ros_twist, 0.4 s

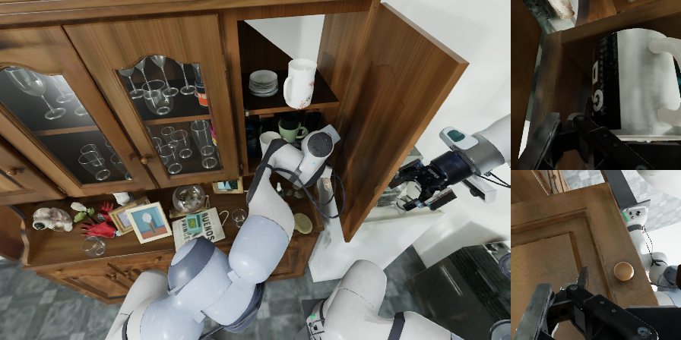R 204 -423 551, -10 73 -67, -96 11 26, 88. L 557 -285 414, 69 -17 -70, 27 96 3, 79. Camera -121 -36 1069, 66 -2 -75, -6 -100 -3

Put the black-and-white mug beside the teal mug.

right_twist: {linear: {x: 0.000, y: 0.000, z: 0.000}, angular: {x: 0.00, y: 0.00, z: 0.00}}
right_gripper: {position: 0.088}
left_twist: {linear: {x: 0.000, y: -0.001, z: -0.001}, angular: {x: 0.00, y: 0.00, z: 0.00}}
left_gripper: {position: 0.038}
